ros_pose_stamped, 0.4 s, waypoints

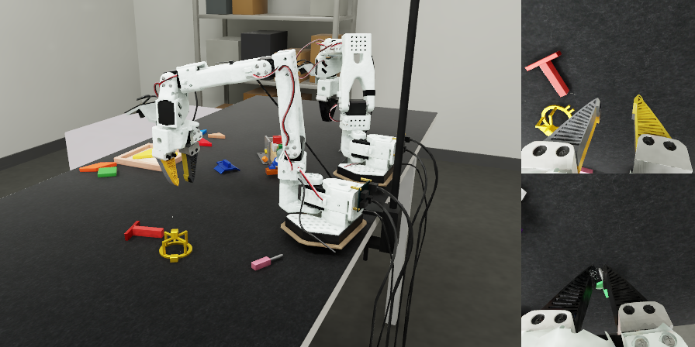R 121 -312 75, 2 0 -100, -15 -99 0, 0. L 201 157 71, 2 1 -100, -16 -99 -1, 24. Camera -224 738 340, 42 -84 -35, -89 -45 0
right_pose: {position: {x: 0.1211, y: -0.3118, z: 0.0745}, orientation: {x: -0.997, y: 0.073, z: -0.008, w: 0.001}}
right_gripper: {position: 0.0000}
left_pose: {position: {x: 0.2007, y: 0.1566, z: 0.0709}, orientation: {x: -0.997, y: 0.078, z: -0.009, w: 0.004}}
left_gripper: {position: 0.0243}

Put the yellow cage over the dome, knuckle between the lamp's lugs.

left_pose: {position: {x: 0.1581, y: 0.2299, z: 0.0641}, orientation: {x: -0.981, y: -0.193, z: 0.002, w: -0.003}}
left_gripper: {position: 0.0232}
